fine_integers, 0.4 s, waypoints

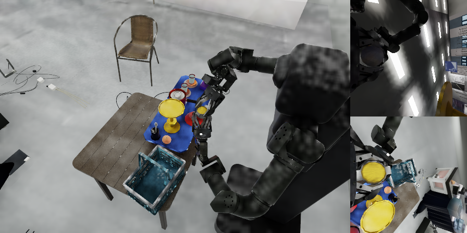R 383 73 451, 38 58 -72, 84 -55 0, 58. L 385 64 424, 31 -70 65, 91 41 0, 52. Camera 228 750 1192, 26 -60 -75, -92 -39 0
38275,7349,45071,-23110,-12517,-9252,5786,38450,6358,42371,4991,7681,-10704,5212

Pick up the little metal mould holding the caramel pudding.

38317,7369,45104,-23193,-12377,-9318,8666,38449,6384,42404,5131,7613,-10694,1058
